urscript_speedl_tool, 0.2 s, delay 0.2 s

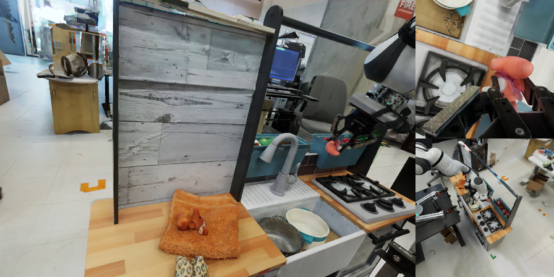R 480 207 633, -23 95 22, -67 -32 67, 35. Camera 497, 6 37 93, 99 -16 0

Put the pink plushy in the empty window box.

speedl(in_tool([0.085, 0.113, 0.011, -0.18, 0.10, 0.30]), a=5)
rq_move(255)
